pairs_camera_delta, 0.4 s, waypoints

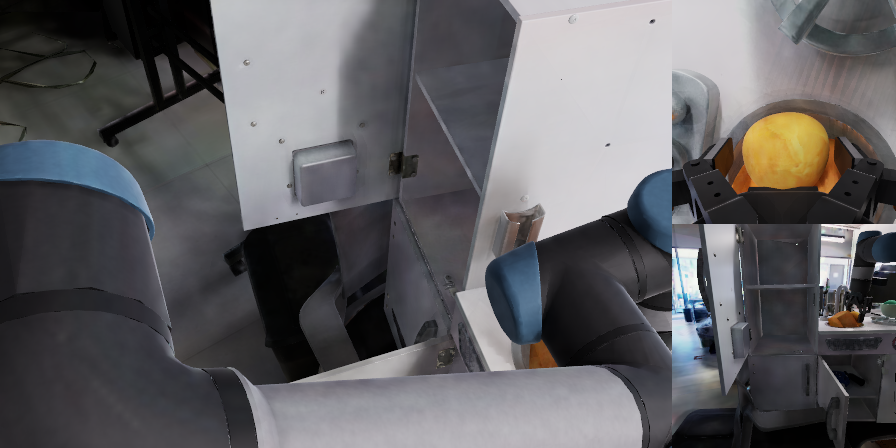R 319 163 796, 16 61 78, -86 47 -19, 78. Camera 807, 0 -68 -74

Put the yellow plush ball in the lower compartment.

position x=+0 y=+8 z=+9 rotation rx=-0.1 ry=-0.1 rz=+0.2
